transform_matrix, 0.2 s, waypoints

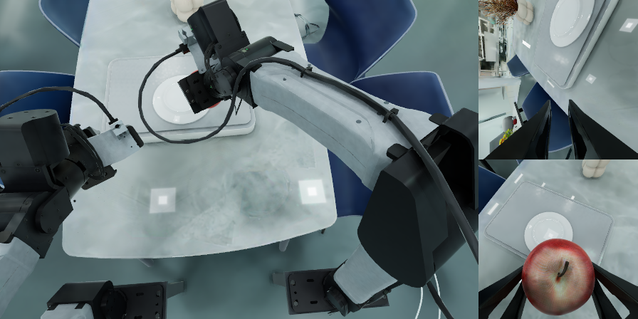R 419 24 157, 52 32 -79, 52 -86 0, 78. L 303 234 151, 75 4 -66, -59 -41 -70, 28. Camera 52 -7 611, 39 -6 -92, -7 -100 4
right matrix: 0.679 0.517 0.522 0.419 0.408 -0.856 0.317 0.024 0.611 -0.002 -0.792 0.157; gripper: 0.078
left matrix: 0.300 -0.594 0.747 0.303 -0.913 -0.405 0.044 0.234 0.276 -0.695 -0.664 0.151; gripper: 0.028

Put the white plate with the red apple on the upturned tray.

right matrix: 0.668 0.547 0.505 0.423 0.436 -0.837 0.330 0.047 0.603 0.000 -0.798 0.148; gripper: 0.073
left matrix: 0.315 -0.565 0.762 0.298 -0.886 -0.464 0.022 0.235 0.341 -0.682 -0.647 0.165
